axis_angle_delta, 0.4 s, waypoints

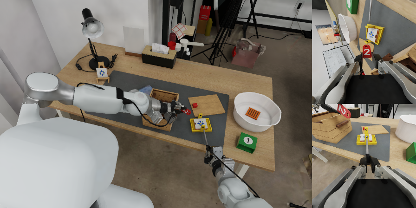R 492 -290 55, 81 28 -51, 33 -95 0, 13. L 622 -132 138, 58 -59 -56, -29 50 -82, 26. Camera -74 -188 968, 63 18 -75, 28 -96 0

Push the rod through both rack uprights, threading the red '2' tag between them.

right position: 0.0 0.0 0.0; rotation: 0.61 -0.72 -0.33 0.1; gripper: 0.0
left position: -0.4 -8.2 -4.2; rotation: 0.58 -0.71 0.40 13.4; gripper: 0.0
